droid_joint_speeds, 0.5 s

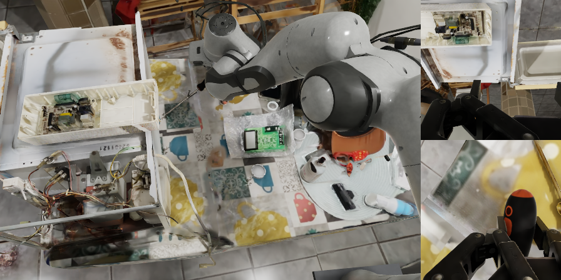R joints 11 75 12 -66 -37 153 -87, 745 -99 54, 29 -2 -96, -75 -63 -22, 37. L joints 3 -62 8 -161 2 127 6, 352 402 582, 49 -2 -87, 0 100 -2, 89. Camera 65 10 904, 45 -8 -89, -9 -100 4

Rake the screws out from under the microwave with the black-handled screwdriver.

[0.03, 0.10, -0.02, 0.13, 0.02, -0.04, 0.05, 1.00, 0.00, 0.00, 0.00, 0.00, 0.00, 0.00, 0.00, 0.00]
